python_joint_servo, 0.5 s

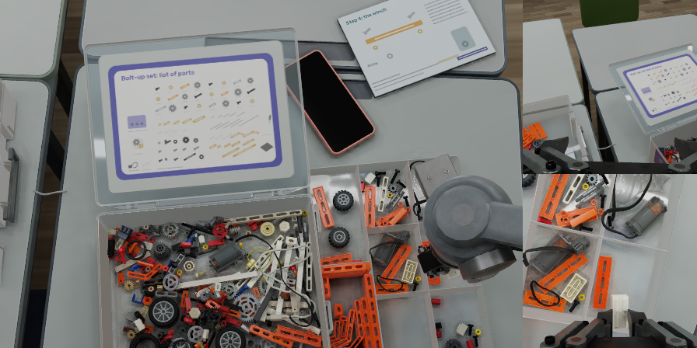R joints 21 41 -76 114 148 -33 75, 361 -193 70, 5 -16 -99, 24 -96 17, 15. L joints 136 -49 -111 -124 -58 30 44, 304 438 322, 76 -31 -57, -39 -92 -1, 101. Camera 117 82 1223, 32 -2 -95, -6 -100 0
right.servo_j([0.372, 0.721, -1.335, 1.989, 2.590, -0.573, 1.309])
right.gripper.move(0.015)
left.servo_j([2.373, -0.856, -1.943, -2.158, -1.015, 0.529, 0.775])
left.gripper.move(0.101)

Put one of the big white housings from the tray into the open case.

right.servo_j([0.464, 0.821, -1.409, 2.078, 2.538, -0.619, 1.241])
right.gripper.move(0.000)
